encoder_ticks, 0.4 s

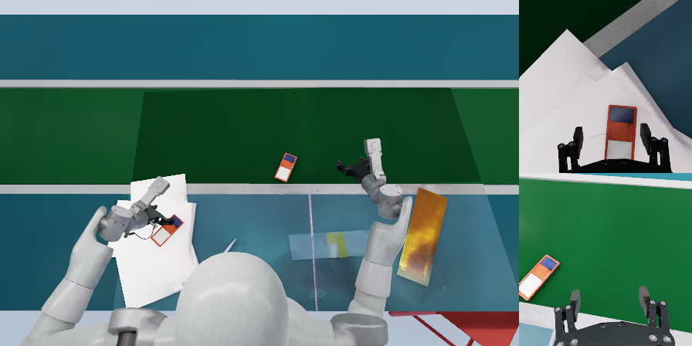R joints 13 18 14 -97 -8 54 42, 561 -327 189, 78 22 -59, 25 -97 -2, 71. L joints 10 60 2 -113 -35 60 -23, 381 321 113, 41 -21 -89, -52 -85 -4, 71. Camera 37 -26 1227, 42 1 -91, 3 -100 0
2191,2256,2204,950,1955,2666,2529,71,2163,2726,2074,759,1648,2734,1786,71

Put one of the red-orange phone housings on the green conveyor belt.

2191,2256,2204,950,1955,2666,2529,71,2241,2827,2075,768,1614,2668,1764,71
